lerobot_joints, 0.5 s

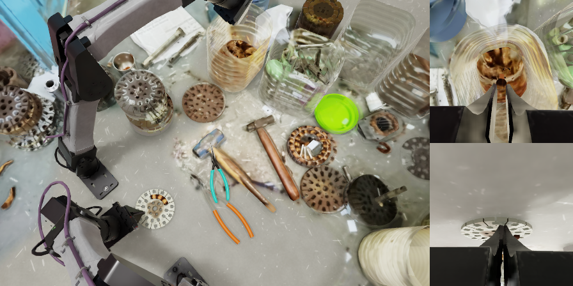R joints 103 97 53 -49 14 -69, 18 23 16, 24 0 -97, 14 99 3, 0. L joints -6 120 124 -50 0 0, 534 170 223, 70 -8 -71, -11 -99 0, 11. Camera 114 -167 799, 23 24 -94, 72 -70 0
{"right_j1.pos": 102.5, "right_j2.pos": 97.3, "right_j3.pos": 52.7, "right_j4.pos": -48.9, "right_j5.pos": 13.9, "right_j6.pos": -68.9, "right_grip.pos": 0, "left_j1.pos": -6.2, "left_j2.pos": 119.6, "left_j3.pos": 124.3, "left_j4.pos": -49.6, "left_j5.pos": 0.2, "left_j6.pos": 0.1, "left_grip.pos": 13}

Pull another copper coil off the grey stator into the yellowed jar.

{"right_j1.pos": 102.2, "right_j2.pos": 98.3, "right_j3.pos": 51.9, "right_j4.pos": -48.7, "right_j5.pos": 12.1, "right_j6.pos": -68.9, "right_grip.pos": 0, "left_j1.pos": -6.2, "left_j2.pos": 119.4, "left_j3.pos": 124.9, "left_j4.pos": -49.5, "left_j5.pos": -0.3, "left_j6.pos": -0.1, "left_grip.pos": 35}
